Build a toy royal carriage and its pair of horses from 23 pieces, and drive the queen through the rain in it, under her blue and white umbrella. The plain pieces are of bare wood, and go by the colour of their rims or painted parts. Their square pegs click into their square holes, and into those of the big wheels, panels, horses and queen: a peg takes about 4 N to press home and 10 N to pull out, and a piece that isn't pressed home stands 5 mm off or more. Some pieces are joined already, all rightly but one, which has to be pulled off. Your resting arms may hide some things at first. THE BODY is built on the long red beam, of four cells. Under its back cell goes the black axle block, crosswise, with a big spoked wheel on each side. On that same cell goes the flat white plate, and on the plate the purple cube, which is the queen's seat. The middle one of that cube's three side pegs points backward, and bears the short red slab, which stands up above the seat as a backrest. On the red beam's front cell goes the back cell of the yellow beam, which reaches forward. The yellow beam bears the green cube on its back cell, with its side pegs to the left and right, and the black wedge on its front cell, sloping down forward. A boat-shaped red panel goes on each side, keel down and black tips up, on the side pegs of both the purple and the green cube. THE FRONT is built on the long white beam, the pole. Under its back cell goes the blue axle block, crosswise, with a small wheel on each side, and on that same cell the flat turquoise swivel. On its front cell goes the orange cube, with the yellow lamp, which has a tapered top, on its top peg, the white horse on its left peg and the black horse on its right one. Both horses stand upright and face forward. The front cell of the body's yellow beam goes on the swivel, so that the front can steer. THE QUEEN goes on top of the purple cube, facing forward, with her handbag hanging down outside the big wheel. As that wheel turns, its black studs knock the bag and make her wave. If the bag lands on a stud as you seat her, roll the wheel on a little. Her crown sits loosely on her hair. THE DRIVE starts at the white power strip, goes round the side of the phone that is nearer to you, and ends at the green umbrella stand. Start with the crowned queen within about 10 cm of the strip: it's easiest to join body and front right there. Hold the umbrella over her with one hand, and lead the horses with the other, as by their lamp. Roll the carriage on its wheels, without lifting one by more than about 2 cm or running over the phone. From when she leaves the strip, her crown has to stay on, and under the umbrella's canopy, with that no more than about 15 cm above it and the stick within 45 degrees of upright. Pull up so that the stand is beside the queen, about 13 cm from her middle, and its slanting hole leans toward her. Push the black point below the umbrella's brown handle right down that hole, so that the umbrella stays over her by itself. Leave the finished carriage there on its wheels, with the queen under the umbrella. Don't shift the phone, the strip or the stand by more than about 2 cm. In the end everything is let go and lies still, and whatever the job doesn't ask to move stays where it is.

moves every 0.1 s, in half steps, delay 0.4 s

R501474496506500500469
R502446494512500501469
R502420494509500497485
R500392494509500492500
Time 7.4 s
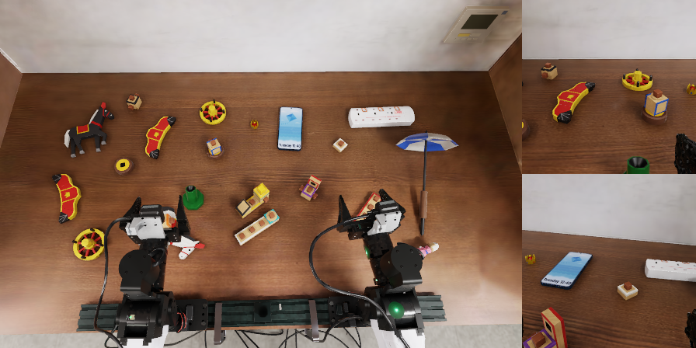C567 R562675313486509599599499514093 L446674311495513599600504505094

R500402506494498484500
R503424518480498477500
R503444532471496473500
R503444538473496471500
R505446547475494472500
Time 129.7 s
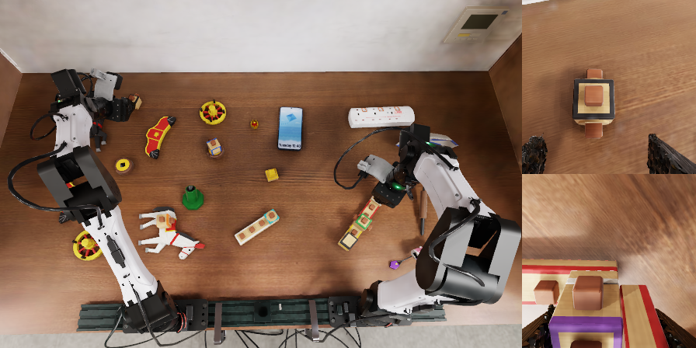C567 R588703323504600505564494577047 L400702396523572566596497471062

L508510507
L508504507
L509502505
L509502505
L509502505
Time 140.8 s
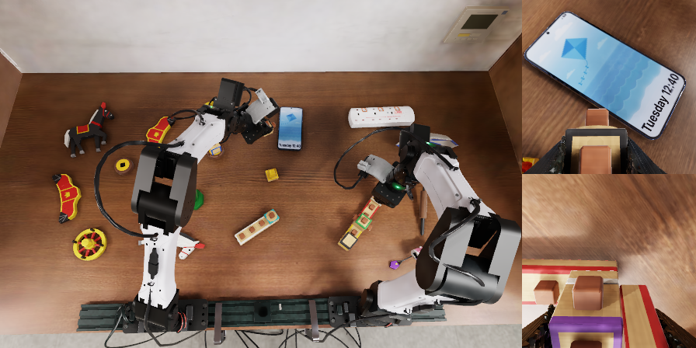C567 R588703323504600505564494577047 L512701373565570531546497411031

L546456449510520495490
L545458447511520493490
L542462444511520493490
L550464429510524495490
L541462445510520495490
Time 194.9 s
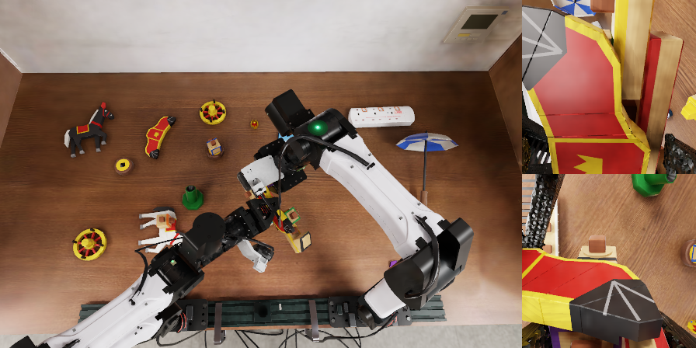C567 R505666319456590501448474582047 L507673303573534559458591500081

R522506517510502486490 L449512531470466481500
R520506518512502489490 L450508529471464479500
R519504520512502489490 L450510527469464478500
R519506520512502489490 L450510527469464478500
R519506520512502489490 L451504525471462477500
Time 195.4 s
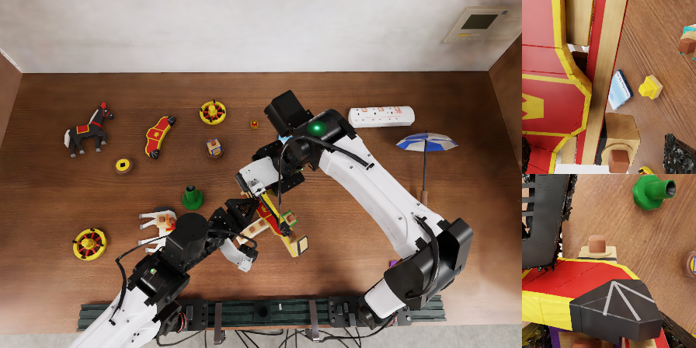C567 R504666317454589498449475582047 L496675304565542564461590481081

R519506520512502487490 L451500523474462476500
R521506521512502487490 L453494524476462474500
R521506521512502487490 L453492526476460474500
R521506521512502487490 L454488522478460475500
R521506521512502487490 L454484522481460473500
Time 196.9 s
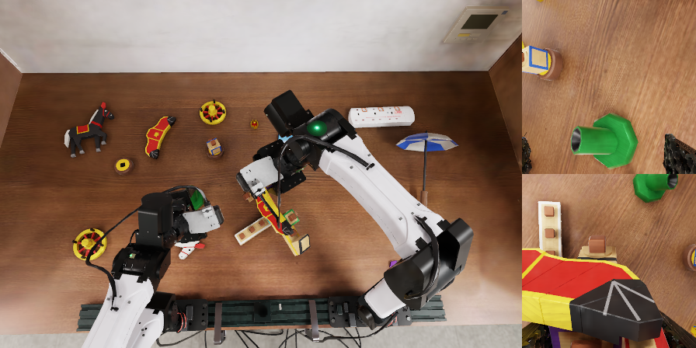C567 R505666318457590501449475582047 L464692311528569567533559426081

R509502511506500495490 L455482510490456476500
R509502511507500496490 L453482509490454476500
R509502511506500495490 L456482508492454477500
R509502511506500495490 L457480506492454477500
R509502511506500495490 L457480504492454477500
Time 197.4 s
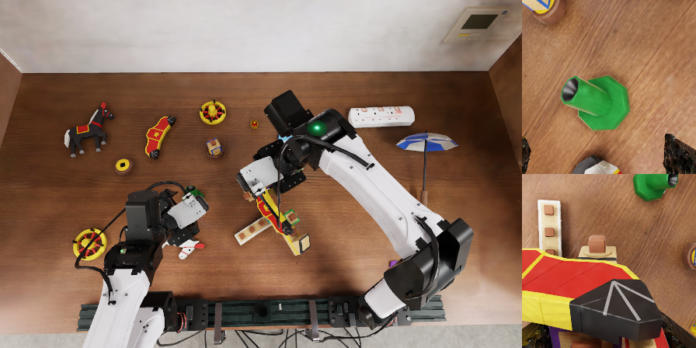C567 R505666318457590501449475582047 L455694310519576562561541432081

R510502509506500495490 L457478506494454477500
R510504509506500495490 L459478505496454478500
R510504509506500495490 L459478505496454478500
R510502509506500495490 L460478503494454477500
R508502509506500495490 L459478505494454479500
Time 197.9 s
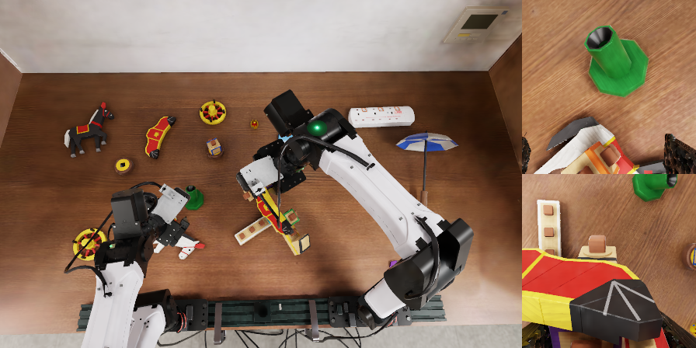C567 R505666319457590501449475582047 L447696308511582556583523450081

R508502509506500495490 L461476505496454480500
R508502509505500497490 L459476505497452480500
R508502509 L460476503497452480500
R508502507 L460478503495452482500
R507502506 L459476505495452482500
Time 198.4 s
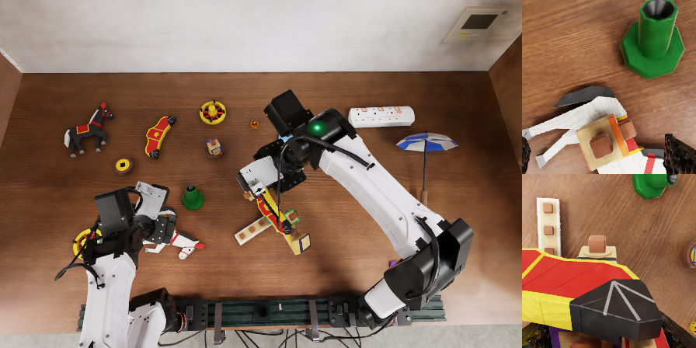C567 R505666319458591502449475582047 L439697306507586550597506476081

R507502506 L457476506497452482500
R507502506 L455474505496450484500
R507502506 L457474506496450484500
R507502506 L456472508496450484500
R507502506 L453472509496450486500
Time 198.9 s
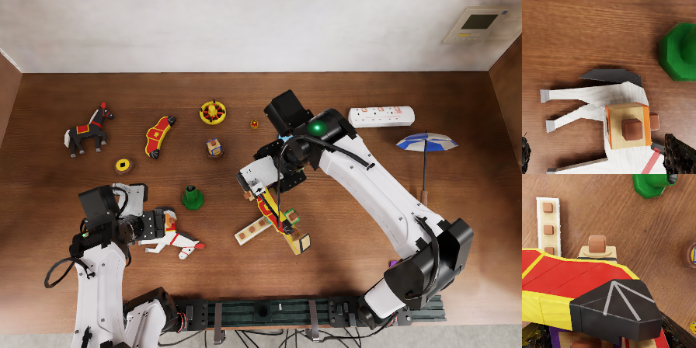C567 R505666319458591502449475582047 L432697304504590543599492508081

R505502504 L450472512496450486500
R504502501 L447472516495448488500
L442470527495448490500
L438468534495448490500
L436468554495456496500
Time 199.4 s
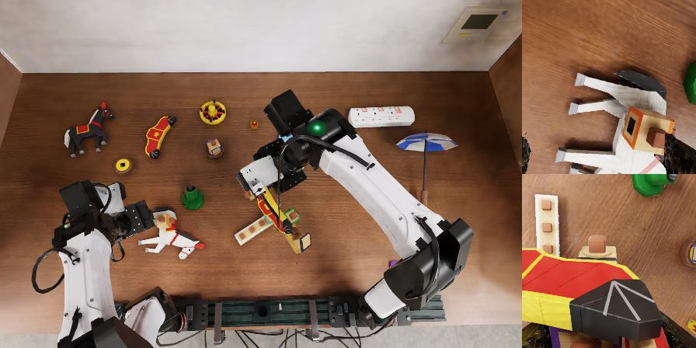C567 R505666319458591503448474581047 L425696303504593536590481539081

L438470567496464501500
L442472575497472503500
L459476582498486508500
R502504499 L474478588501496511500
R502504499 L484480591502504513500
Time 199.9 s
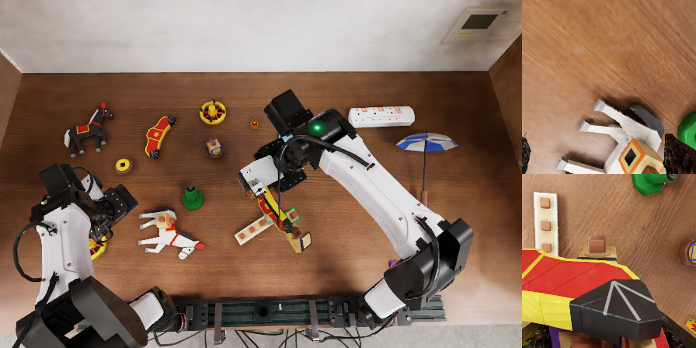C567 R505666320459591503448473581047 L416693310504595530572477565081

R502506499 L485482564505502512500
R502504499 L490482568506508514500
R501504498 L496482578508512517500
R502504499 L503482597509518517500
R502504499 L500484571508512515500
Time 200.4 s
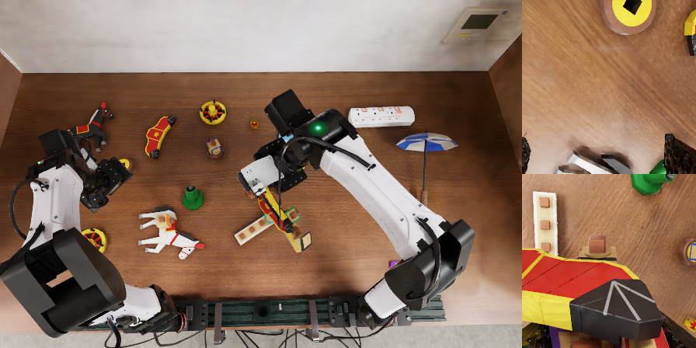C567 R506666320458591504448473581047 L411693326503596527569479569081

L504484570510514515500
L511482576511518518500
L520482587511522518500
L515484569508518515500
L510484559510516515500
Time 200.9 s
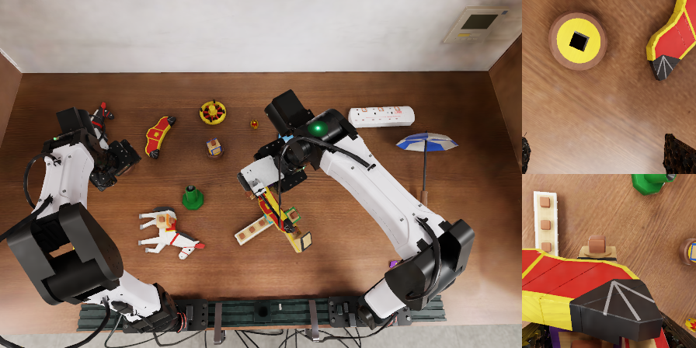C567 R506666319459591504448473581047 L414693339501596529576481562081

L507484554510516515500
L510482551510516515500
L509484547509516513500
L506482542509512513500
L503482538509510513500
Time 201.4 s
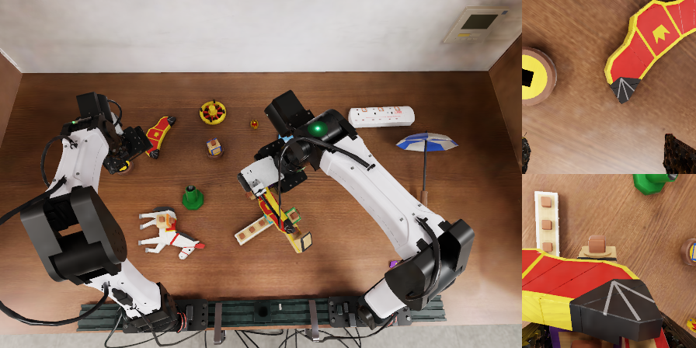C567 R506666319459591503448473581047 L419694350500595532582482554081

L502480536509510513500
L501480534509510511500
L499482533509510511500
L501482534509510511500
L499482531507508511500
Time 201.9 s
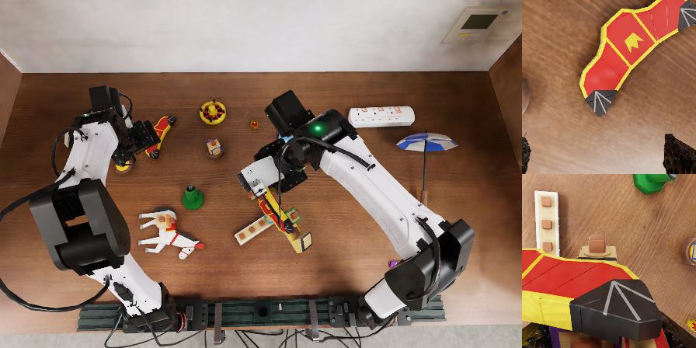C567 R506666319459591503448474581047 L423695356500594533586483548081

L496480526507506511500
L494480521508504509500
L492480519508504509500
L492480519508504509500
L492480519506504508500
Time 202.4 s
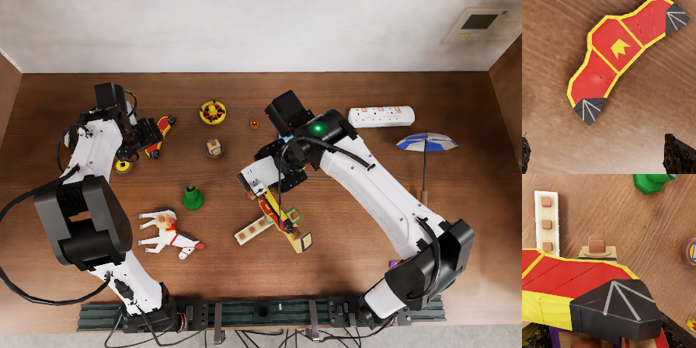C567 R506666319459591503448474581047 L424695358500594535588484544081

L493482517506504508500
L492480519506504508500
L493482517506504508500
L493482517506504508500
L493482517506504508500
L493482517506504508500
L493482517506504508500
L494484513506504508500
L495490509505502506500
L496494505
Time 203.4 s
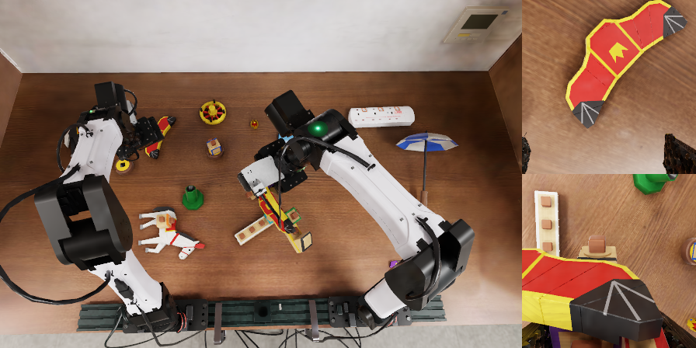C567 R506666319459591503448474581047 L424694359499594535588484544081

L499494504
L499494502
L499494502
L499494502
L499494502
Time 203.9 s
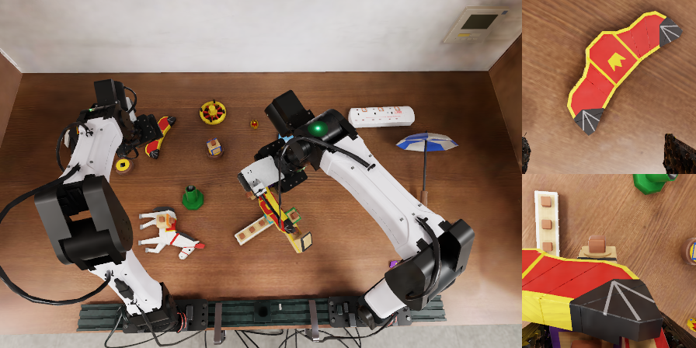C567 R506666319459591503448474581047 L423693360497593537589486543081

L499494502
L499494502
L499496502
L499496502
L500496500
L500496500
L520498523503510503500
L541500544504518507500
L559504563508524509500
L543510544504518507500
L541514537502518507500
L544510542504518507500
L557510554508524509500
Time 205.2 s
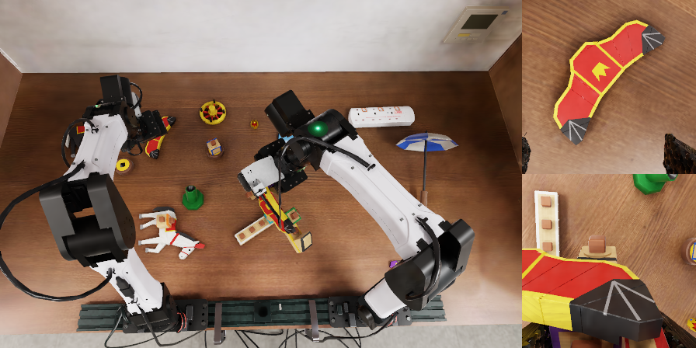C567 R506666319459591503448473581047 L428692365497592540592487537081

L545510538504518507500
L546514534504518507500
L549512538506520508500
L564514544506524508500
L549514531502518507500
